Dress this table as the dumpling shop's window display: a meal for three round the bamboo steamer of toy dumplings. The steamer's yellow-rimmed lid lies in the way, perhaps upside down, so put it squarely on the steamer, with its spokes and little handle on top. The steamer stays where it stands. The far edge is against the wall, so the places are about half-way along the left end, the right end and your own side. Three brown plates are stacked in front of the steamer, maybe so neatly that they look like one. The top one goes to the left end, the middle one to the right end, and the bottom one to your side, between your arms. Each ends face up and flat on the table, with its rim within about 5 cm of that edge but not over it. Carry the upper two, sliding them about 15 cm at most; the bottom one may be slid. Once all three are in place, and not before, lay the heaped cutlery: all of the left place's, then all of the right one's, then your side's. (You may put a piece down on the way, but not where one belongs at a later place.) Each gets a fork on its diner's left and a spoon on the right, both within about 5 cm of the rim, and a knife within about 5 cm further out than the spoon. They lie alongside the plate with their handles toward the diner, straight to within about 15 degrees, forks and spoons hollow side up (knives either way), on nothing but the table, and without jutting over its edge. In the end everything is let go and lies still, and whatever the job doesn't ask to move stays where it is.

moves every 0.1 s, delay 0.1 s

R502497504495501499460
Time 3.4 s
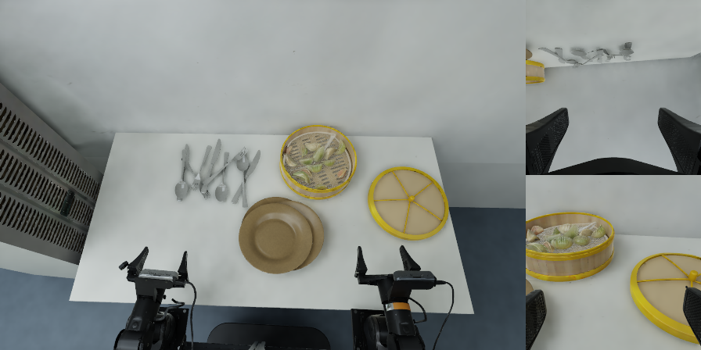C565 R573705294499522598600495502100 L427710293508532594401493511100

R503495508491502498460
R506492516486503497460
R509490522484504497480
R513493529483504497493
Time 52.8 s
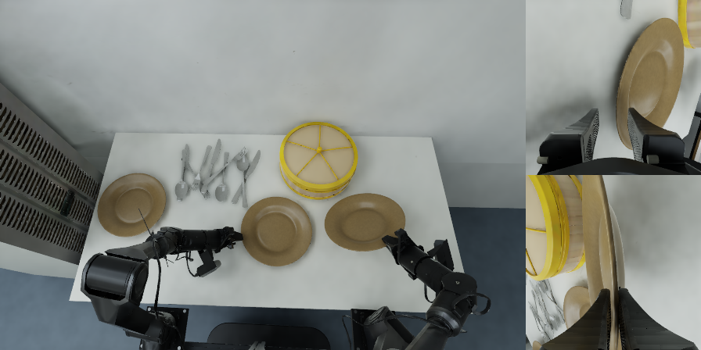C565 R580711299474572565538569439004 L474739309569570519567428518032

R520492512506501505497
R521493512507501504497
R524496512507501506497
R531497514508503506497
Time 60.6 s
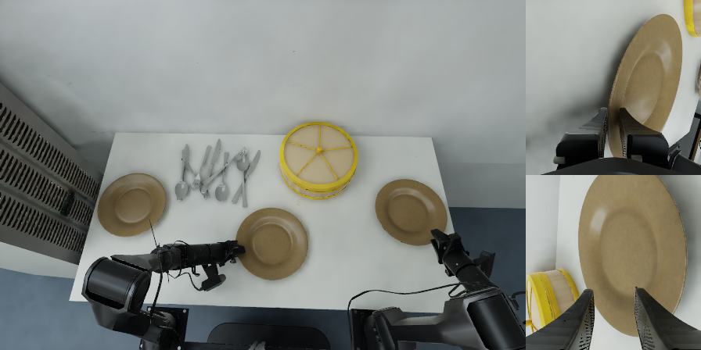C565 R619725307489555583522582448028 L477741299569569521566428519013

R506500501498502498500 L495503479
R505503499498502499500 L495503477
R505503498 L497503483
R504503498 L497503485
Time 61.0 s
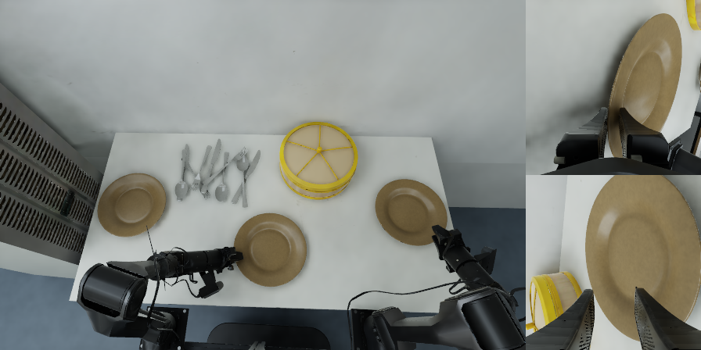C565 R619725308490555583523582448028 L476741294570569521566427519013

R504503498 L497503486
R503503498 L497503485
R502502499 L497503485
L497503485
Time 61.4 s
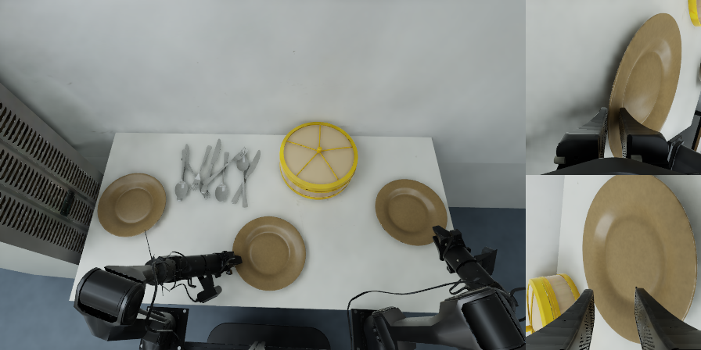C565 R620725308492556582523581446028 L475741292570569521566427519013

L497503485
L498503487
L499503490
L499503493
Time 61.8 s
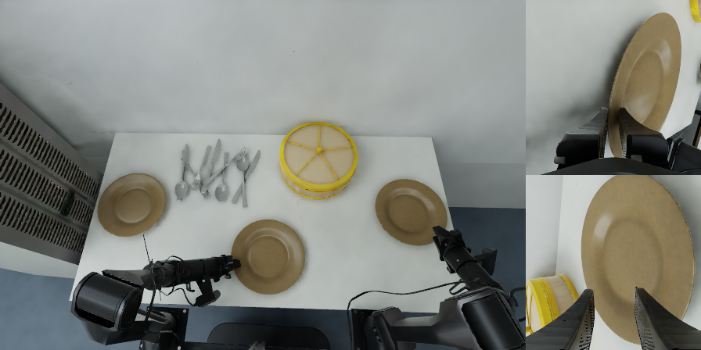C565 R620725308492557582523581446028 L475740289570569521566427519012

L499503494
L499503494
L499503494
L499503495
L499503496
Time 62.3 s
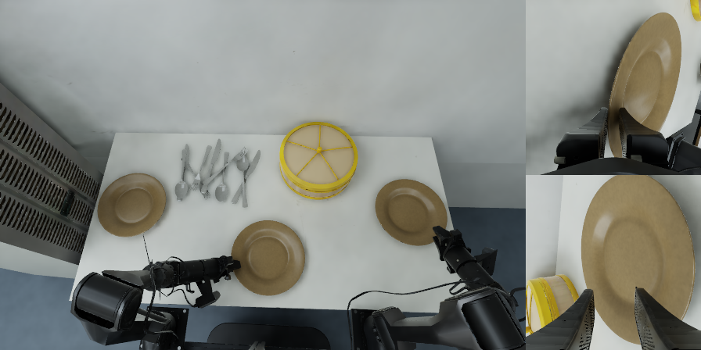C565 R620725308492557582523581446028 L475741289570569521566427518012

L499502497
L500502498
L500502499
hold
hold
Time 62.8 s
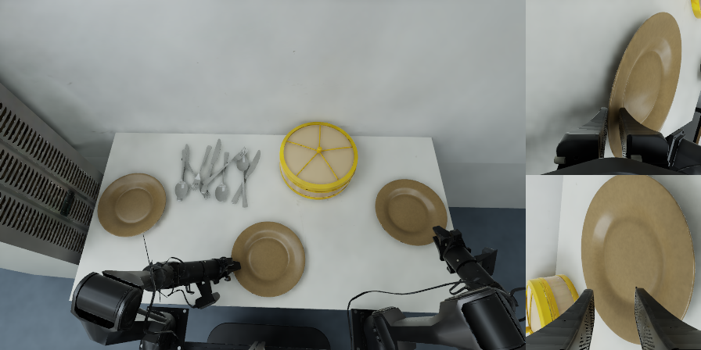C565 R620725308492557582523581446028 L475741288570568520566427517012

hold
hold
L500500500499500500519
L500500500499500500519
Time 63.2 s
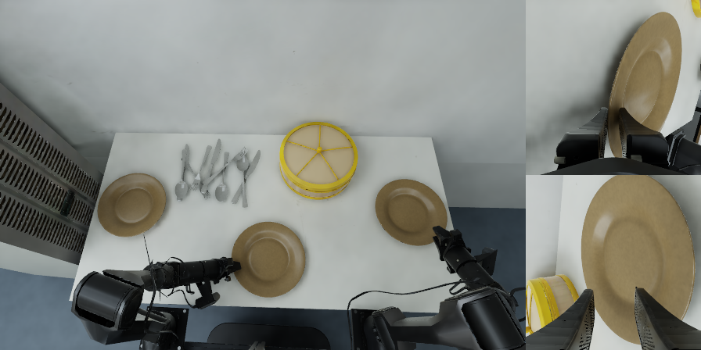C565 R620725308492557582523581446028 L474742287569570519568429518019

L501497502500499499511
L503496504
L502496504
L502496504
L496496501
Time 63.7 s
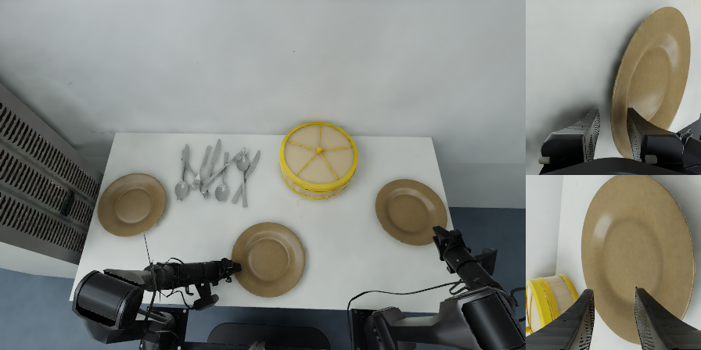C565 R620725308492557582523581446028 L474742286568571518569429518030

L489495499
L485494498
L485494497
L491490497
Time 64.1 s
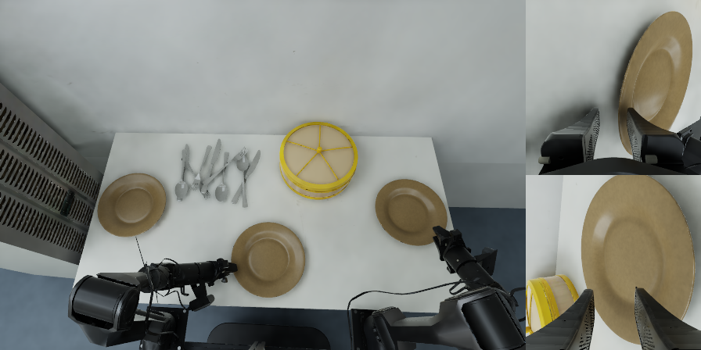C565 R620725308492557582523581446028 L469742285568571518569430518030

L496487499
L499485500
L500484501
L501483502
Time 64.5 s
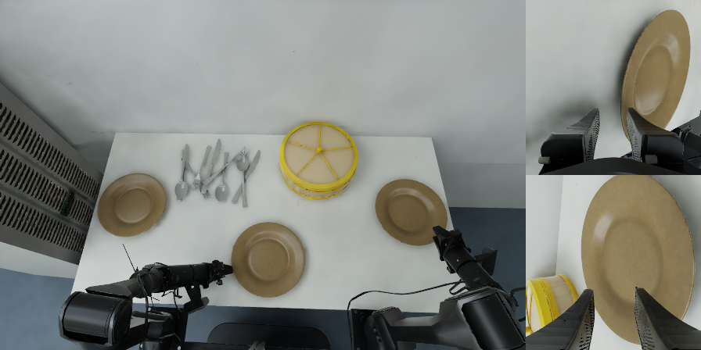C565 R620725308492557582523581446028 L467739284568571517569430518030

L501483504
L501482507501498497500
L501481509501497497500
L501480517501492496500
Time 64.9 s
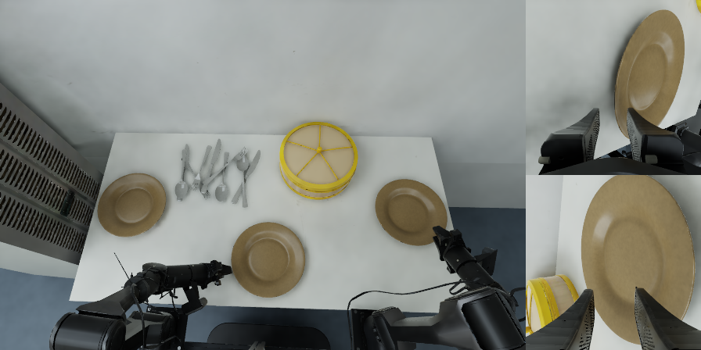C565 R620725308492557582523581446028 L467736284568571518569430519030

L500479524500487495500
L498480532498481494500
L496481537497477493500
L495484540496475493500
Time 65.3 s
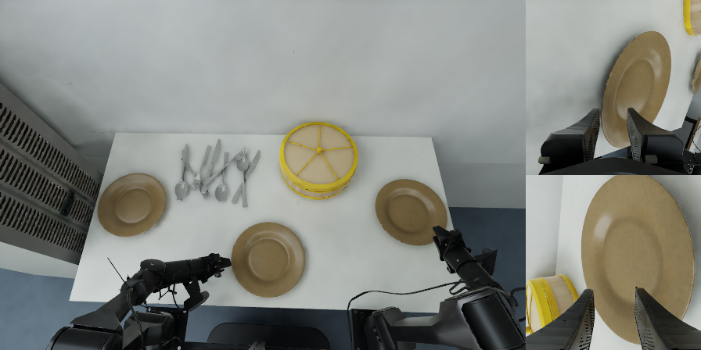C565 R620725308492557582523581446028 L467731290567569526562428532030

L494486542496474493500
L494488542495474494500
L493491541494475494500
L494494539494475493500
